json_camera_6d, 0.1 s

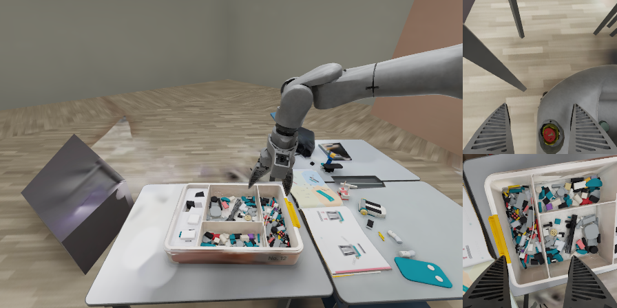R 128 122 652, -7 77 63, -98 -18 11, 119. L -241 603 546, 1 63 77, 100 1 -2, 119. Base. Camera 590, 0 -86 -51
{"right": {"position": [0.128, 0.122, 0.652], "rotation": [-0.195, 0.610, -0.768, -0.978, -0.179, 0.107], "gripper": 0.119}, "left": {"position": [-0.241, 0.603, 0.546], "rotation": [0.019, -0.773, 0.634, 1.000, 0.011, -0.016], "gripper": 0.119}, "base": [0.000, 0.000, 0.000]}

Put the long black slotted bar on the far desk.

{"right": {"position": [0.128, 0.122, 0.652], "rotation": [-0.196, 0.610, -0.767, -0.978, -0.179, 0.107], "gripper": 0.119}, "left": {"position": [-0.241, 0.603, 0.545], "rotation": [0.019, -0.773, 0.635, 1.000, 0.012, -0.015], "gripper": 0.119}, "base": [0.005, -0.001, 0.002]}
